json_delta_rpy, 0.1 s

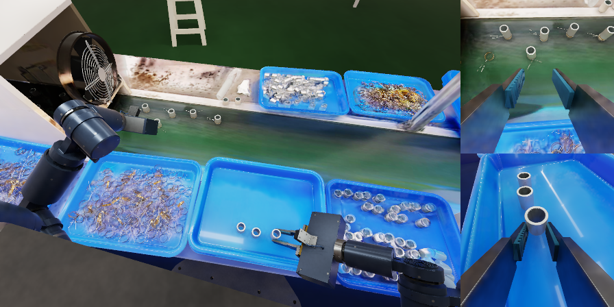R 314 -85 28, 14 76 -64, 98 -19 -1, 24. L 543 410 93, 58 3 -82, 6 -100 0, 38. Base. Head 14 57. Camera 152 21 676, 52 12 -85, 24 -97 1

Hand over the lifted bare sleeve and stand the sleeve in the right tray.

{"right": {"grip": 0.20}, "left": {"position": {"x": 7.7, "y": 14.7, "z": -3.4}, "rotation": {"roll": -0.2, "pitch": 0.2, "yaw": 8.7}, "grip": 0.47}}
